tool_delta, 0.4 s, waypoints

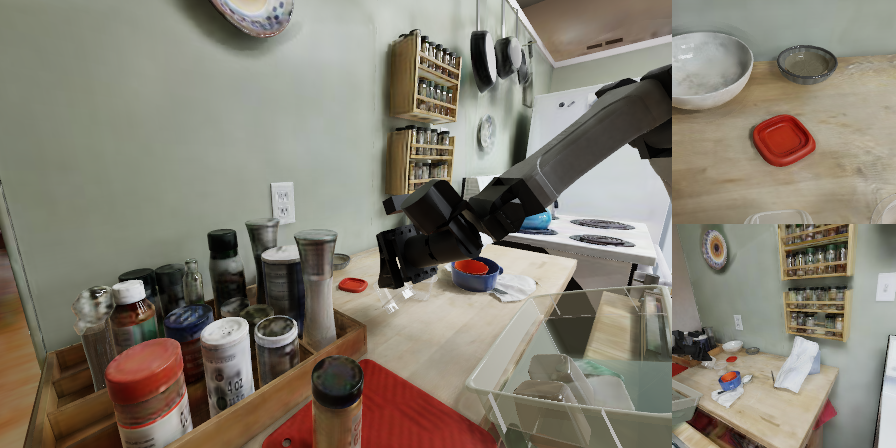R 110 220 492, -46 43 78, 85 -5 53, 48. Camera 289, 0 20 98, 100 1 0

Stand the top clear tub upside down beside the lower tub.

R513494520491537506489
